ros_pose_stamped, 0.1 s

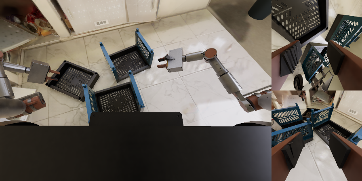R 600 -159 323, 15 85 -51, 98 -17 0, 44. L 548 583 242, 17 -62 -77, 63 -53 56, 44. Base. Head 0 68. Camera 154 -1 941, 37 1 -93, 0 -100 0
right_pose: {position: {x: 0.6004, y: -0.1594, z: 0.3232}, orientation: {x: -0.666, y: -0.557, z: -0.379, w: 0.320}}
right_gripper: {position: 0.0442}
left_pose: {position: {x: 0.5480, y: 0.5826, z: 0.2420}, orientation: {x: 0.873, y: 0.347, z: -0.039, w: 0.339}}
left_gripper: {position: 0.0438}
base: {forward: 0.0000, left: 0.0000, turn_left: 0.000}
head: {pan: 0.000, tilt: 1.188}

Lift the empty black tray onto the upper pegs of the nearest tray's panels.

right_pose: {position: {x: 0.6005, y: -0.1594, z: 0.3231}, orientation: {x: -0.666, y: -0.557, z: -0.379, w: 0.320}}
right_gripper: {position: 0.0444}
left_pose: {position: {x: 0.5542, y: 0.6116, z: 0.2411}, orientation: {x: 0.914, y: 0.281, z: 0.003, w: 0.292}}
left_gripper: {position: 0.0443}
base: {forward: 0.0001, left: -0.0001, turn_left: 0.001}
head: {pan: 0.000, tilt: 1.186}
